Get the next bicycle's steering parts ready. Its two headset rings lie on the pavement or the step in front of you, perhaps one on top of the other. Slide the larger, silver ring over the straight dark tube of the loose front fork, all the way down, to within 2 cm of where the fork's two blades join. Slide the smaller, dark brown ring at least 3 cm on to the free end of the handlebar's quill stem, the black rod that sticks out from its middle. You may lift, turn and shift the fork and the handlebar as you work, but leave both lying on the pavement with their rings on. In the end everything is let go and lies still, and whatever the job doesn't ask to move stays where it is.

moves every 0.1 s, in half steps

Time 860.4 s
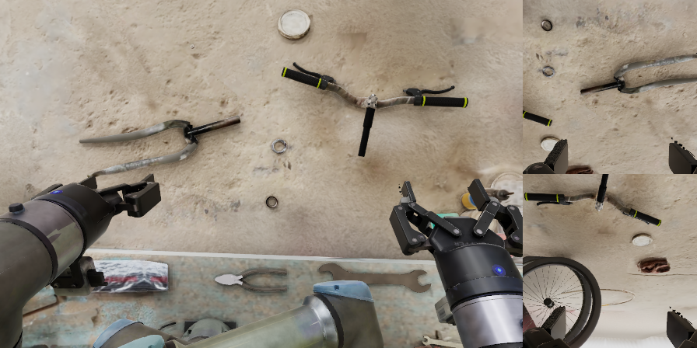C580 R556616268503554584400504501088 L440622270499589546400499499087

L490452475508500497500
L468350410525502490500
L443266333541502485500
L457328368531502490500
L469392396522502493500
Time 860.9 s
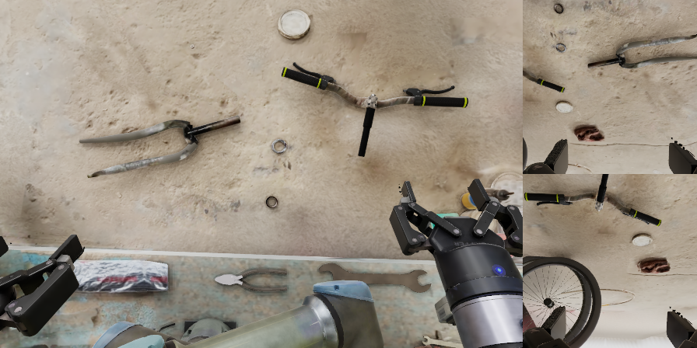C580 R556616268503554584400504501088 L432591248505578562400505501087

L489464461508502497500
L490468467508500497500
hold
hold
hold
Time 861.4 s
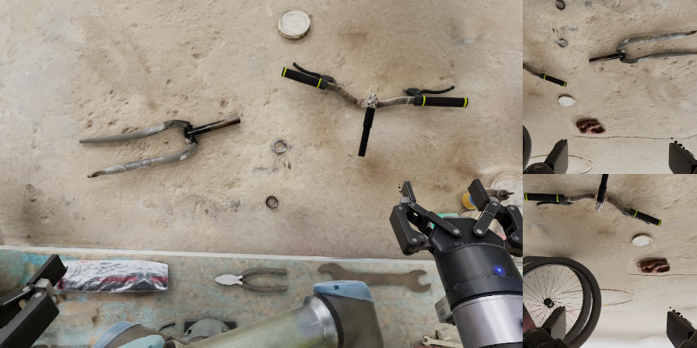C580 R556616268503554584400504501088 L431586243506576565400506501087

hold
R502502500500500502500
R504506504499500508500
R511512509495500518500
R515520515492502531500
R517532519489502541500
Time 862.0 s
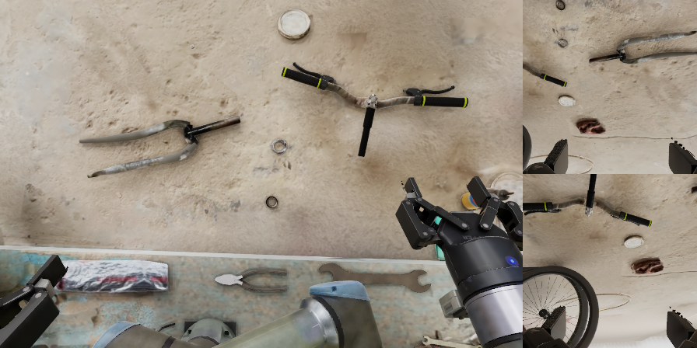C580 R558618269496557582400491501088 L431586243506576565400506501087

R518542527487504549500
R518554535481502553500
R515570543476504560500
R509586548468504562500
R499604554462506565500
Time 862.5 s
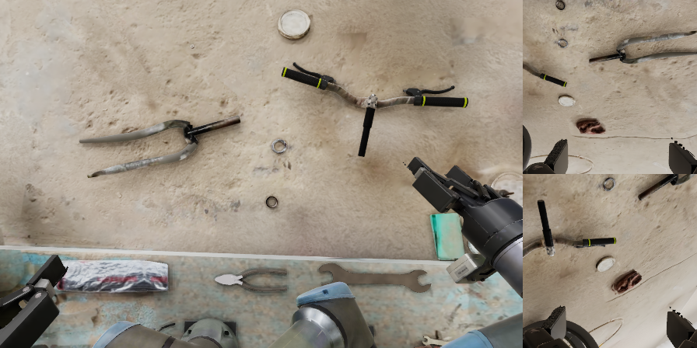C580 R561633278471563572414449510088 L431586243506576565400506501087

R488620559456506565500
R472638560448506563500
R456652559442508560500
R439664552437506556500
R425676543433508550500
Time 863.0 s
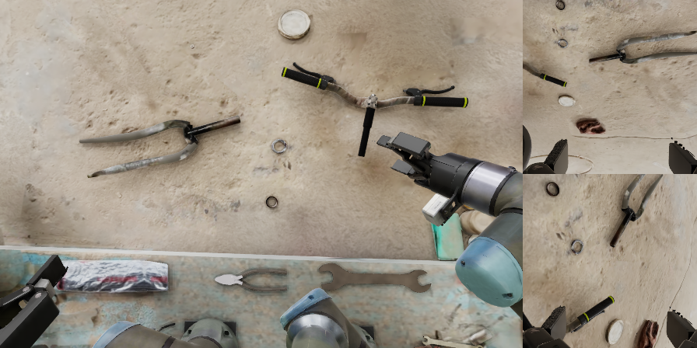C580 R552667291442568545447426542088 L431586243506576565400506501087

R410682530429506545500
R397686517426506537500
R388686501426504531500
R385682483427502523500
R386674467429500517500
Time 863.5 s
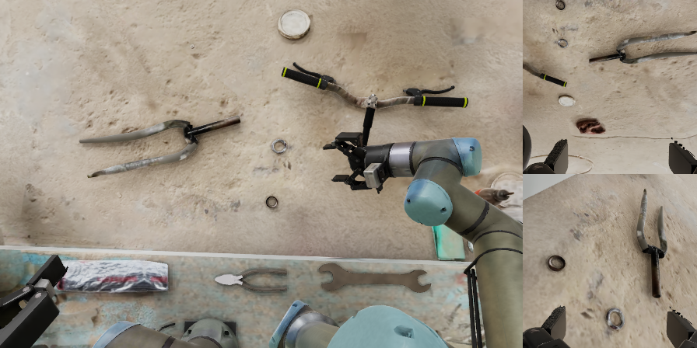C580 R528708292425566509467452581088 L431586243506576565400506501087

R389662453433500510500
R396648445438500506500
R406630442446500501500
R422608443454500499500
R437586448462498498500
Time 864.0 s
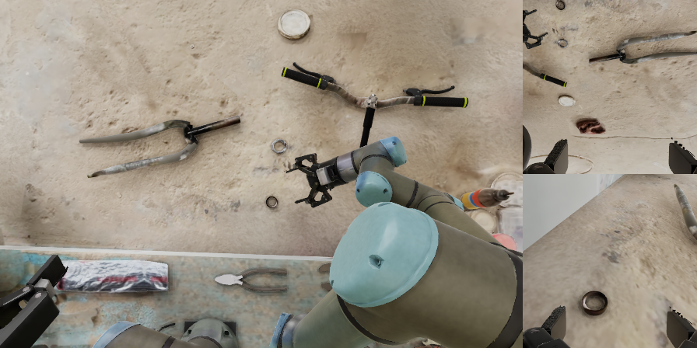C580 R507738280423561480468490594088 L431586243506576565400506501087

R455564457472498498500
R472540474484498499500
R489518489492500499500
R496504496
hold
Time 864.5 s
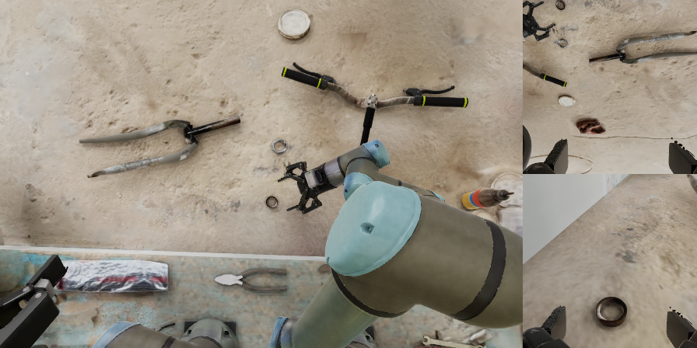C580 R502745275424559473467500595088 L431586243506576565400506501087

hold
hold
hold
R492508497500500500471
R481514491500500500471
R475520488500500500471
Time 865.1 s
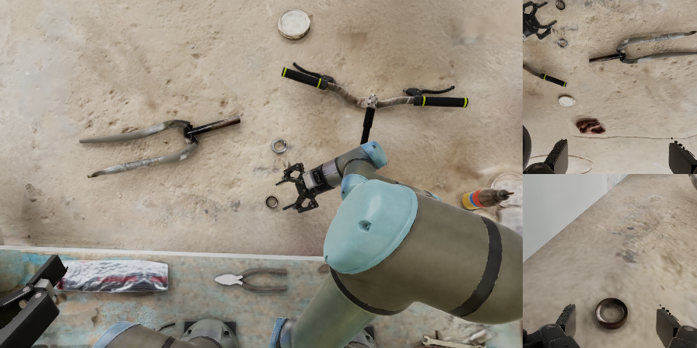C580 R500747274424559473467500594066 L431586243506576565400506501087

R475518488500500500486
R475518490500500500491
R475518488500500500492
R473518488500500500491
R477518487
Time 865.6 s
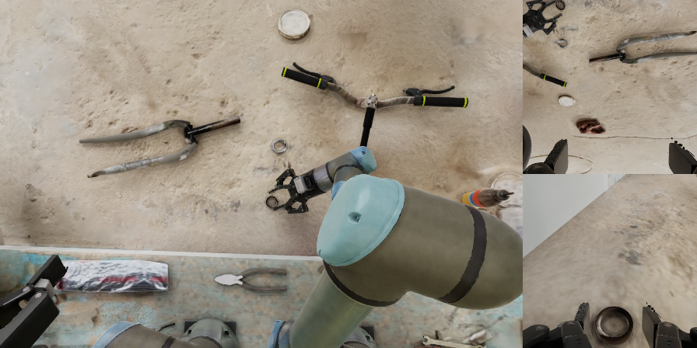C580 R495751272424559473467500594050 L431586243506576565400506501087

R481518491
R490520495
R494518496
R496514498
R498510500
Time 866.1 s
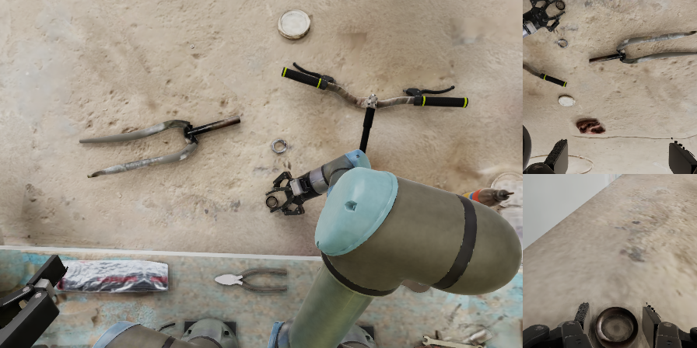C580 R493754271424559473467500594050 L431586243506576565400506501087

R498506500
R500504500500500502460
R500502500500500502460
R500500500500500500460
R500500502500500500461
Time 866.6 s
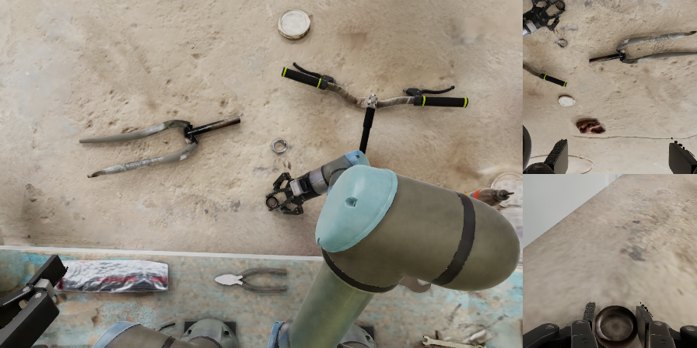C580 R493755271424559473467500594038 L431586243506576565400506501087

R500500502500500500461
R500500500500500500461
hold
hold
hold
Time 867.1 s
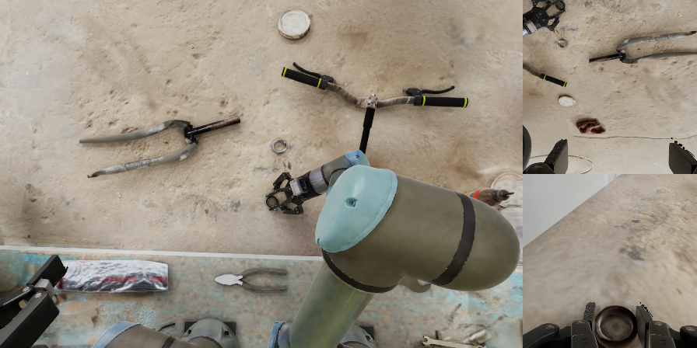C580 R493755271424559473467500594038 L431586243506576565400506501087

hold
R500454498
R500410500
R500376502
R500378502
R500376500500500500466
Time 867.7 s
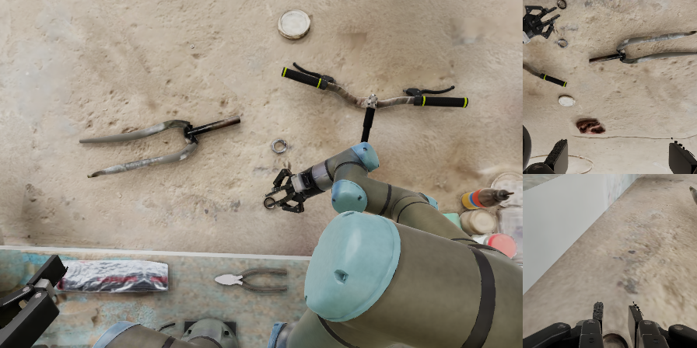C580 R493734271424559473467500594020 L431586243506576565400506501087

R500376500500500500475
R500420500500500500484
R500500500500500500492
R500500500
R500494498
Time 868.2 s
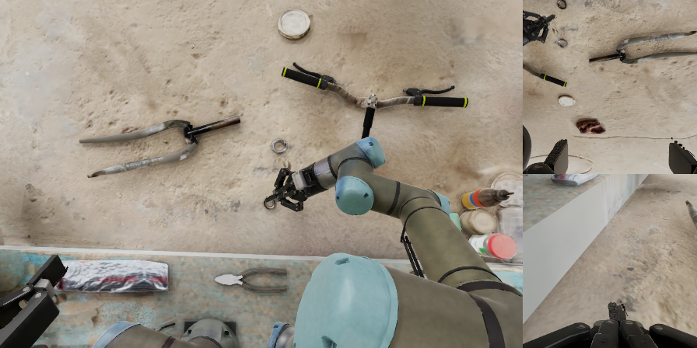C580 R493723271424559473467501594000 L431586243506576565400506501087

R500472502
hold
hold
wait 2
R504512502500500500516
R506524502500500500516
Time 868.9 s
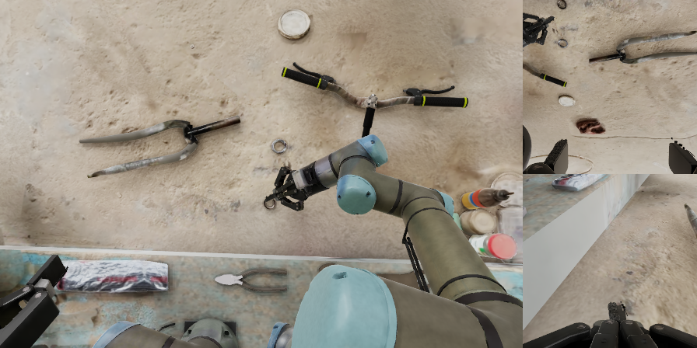C580 R493722271424559473467501594006 L431586243506576565400506501087

R510532503500500500515
R510532503
R512532503500500500516
R510532503502500500516
R512532503502500500516
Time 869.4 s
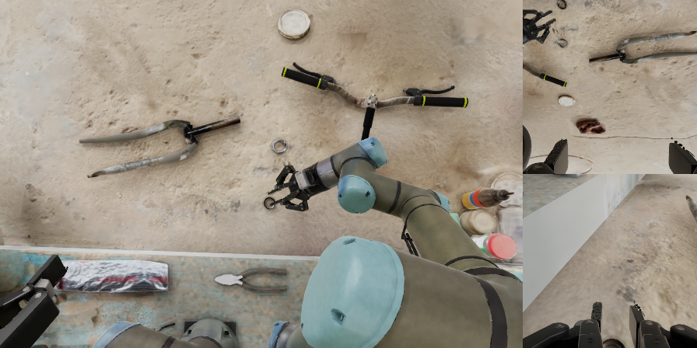C580 R495729272424559473467500594029 L431586243506576565400506501087

R510532503502500500505
R508522501
R506518502500500500516
R506518502500500500516
R508522503500500500515
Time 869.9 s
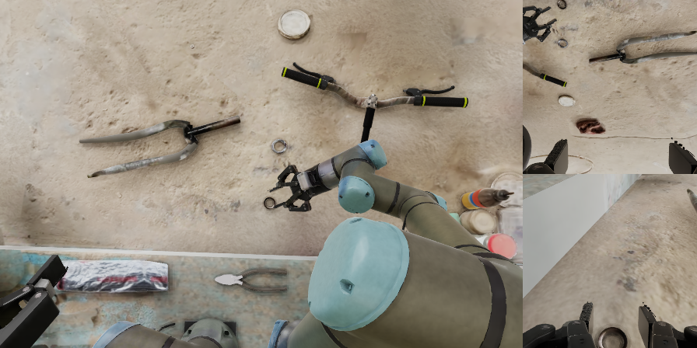C580 R496735272424559473467500594045 L431586243506576565400506501087

R508522503
R508518503
R506518502
R506512502
R504512502500500500516
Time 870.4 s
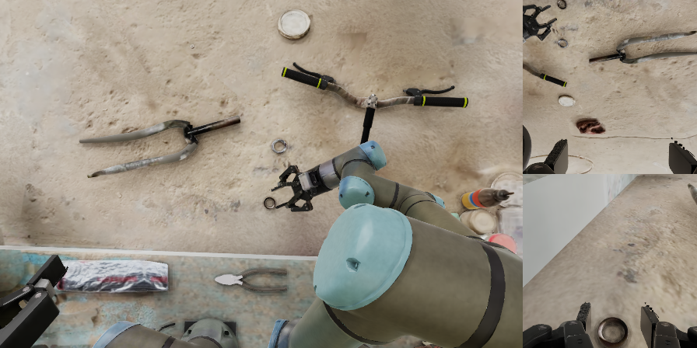C580 R498738273424559473467500594047 L431586243506576565400506501087

R504512502500500500516
R504514502500500500516
R506512502
R506510502
R504508502
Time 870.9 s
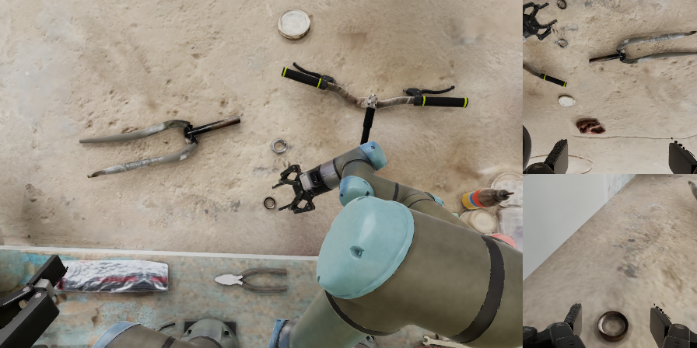C580 R498741273424559473467500594063 L431586243506576565400506501087

R504508502
R504506502
R504506500
R502506500
R502508500
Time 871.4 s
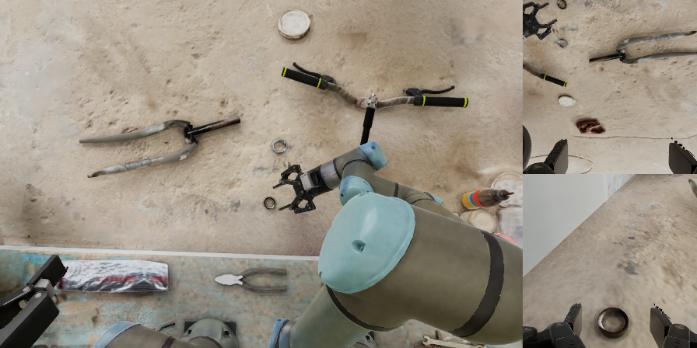C580 R499742273424559473467500594063 L431586243506576565400506501087

R502508500
R504506502
R504506502
R504506502
R502506500
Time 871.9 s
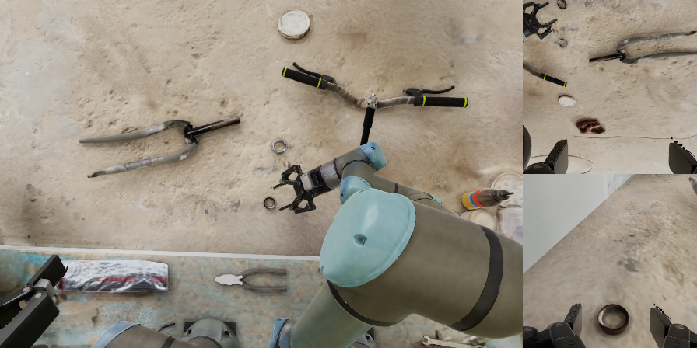C580 R499743273424559473467500594063 L431586243506576565400506501087

R502506502
R504506502
R504504500
R502502500
hold
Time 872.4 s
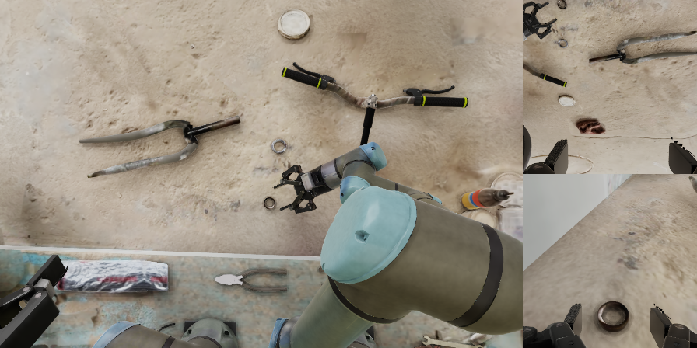C580 R500744274424559473467500594063 L431586243506576565400506501087

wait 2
R500502498500500500495
R498504498500500500495
R496504498500500500495
R496504498
R494504498
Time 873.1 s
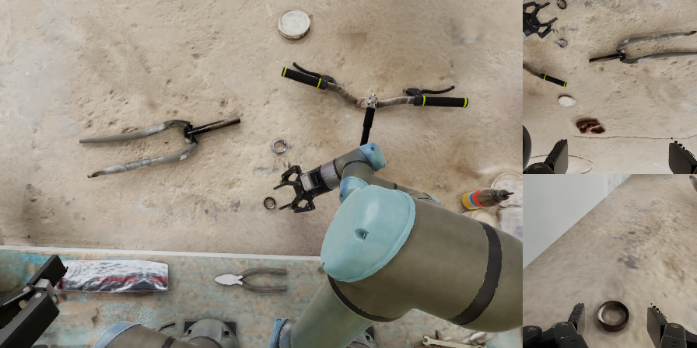C580 R499745273424559474467500594058 L431586243506576565400506501087

R496504498
R494504498
R496504498
R494504496
R496504498
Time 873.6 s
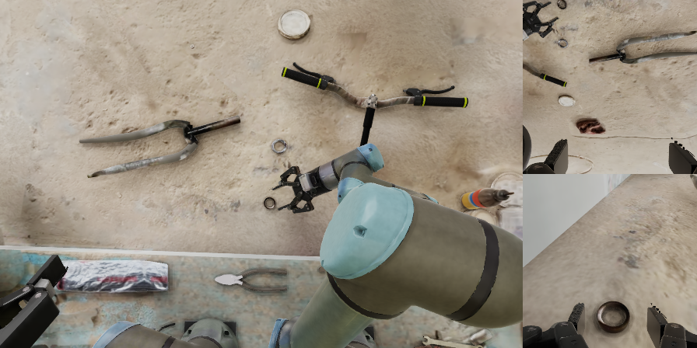C580 R498746273424559474467500594058 L431586243506576565400506501087

R494504496
R496504498
R496502498
R496504498
R494504498
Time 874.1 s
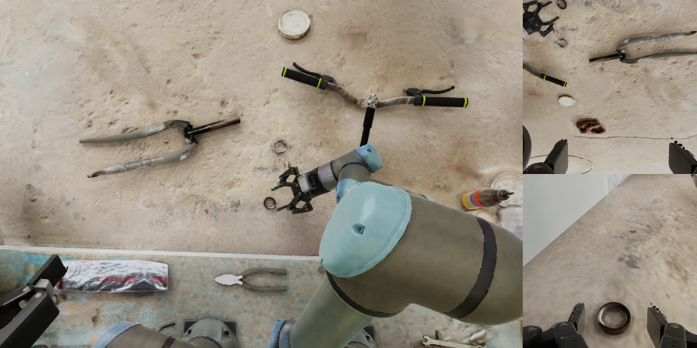C580 R497747273424559474467500594058 L431586243506576565400506501087

R494504498
R494502498
R496504498
R496504498
R496504498
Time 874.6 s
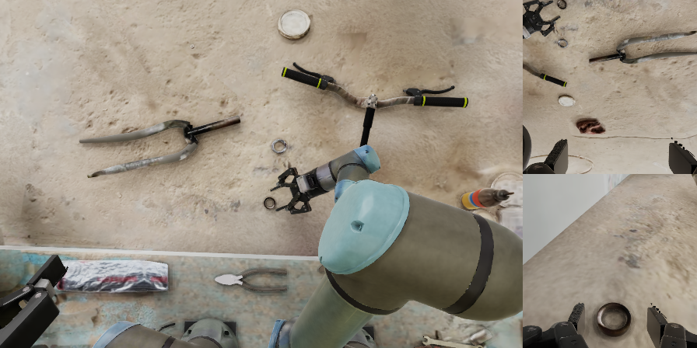C580 R497747272424559474467500594058 L431586243506576565400506501087

R494504498
R494504496
R494504496
R496502496
R496504498
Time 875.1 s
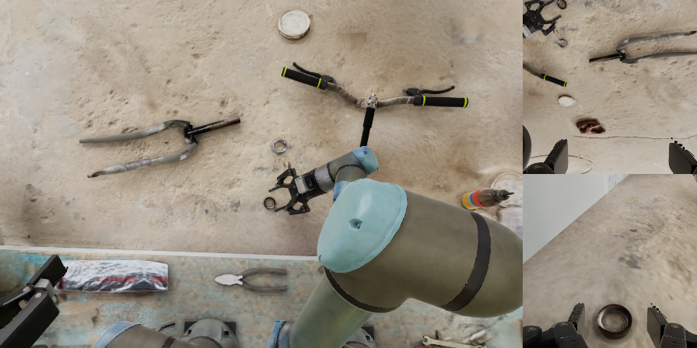C580 R496748272424559474467500594058 L431586243506576565400506501087

R496504498
R494504498
R494504498
R494504498
R496504498
